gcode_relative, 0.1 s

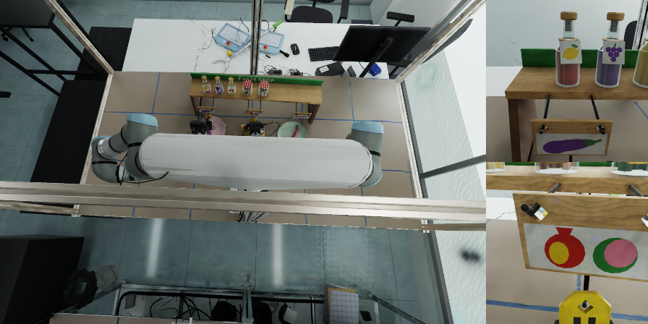R 496 -13 117, 86 8 -51, 9 -100 1, 44. L 447 321 247, 92 -3 -39, -3 -100 1, 62. Camera -233 23 1540, 29 2 -96, 4 -100 -1

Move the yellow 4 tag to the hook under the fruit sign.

T1 G91 G1 X0.7 Y-0.1 Z-0.6 A0.0 B0.0 C0.0 S30.2
T2 G91 G1 X0.0 Y0.0 Z0.0 A0.0 B0.0 C0.0 S61.8
